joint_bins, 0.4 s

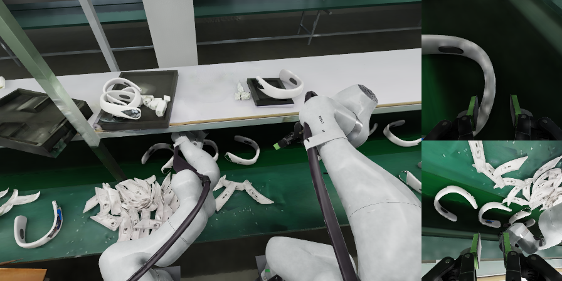R joints -16 -38 -2 -137 27 105 128, 393 -295 442, 24 39 -89, -52 82 22, 32. L joints -52 81 60 -72 -18 135 -81, 786 222 48, 31 66 -68, 90 -44 -1, 48. Camera -81 21 1073, 64 -4 -76, -10 -99 -3

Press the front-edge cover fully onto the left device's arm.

128 128 128 128 128 128 128 94 123 127 128 123 143 128 116 140
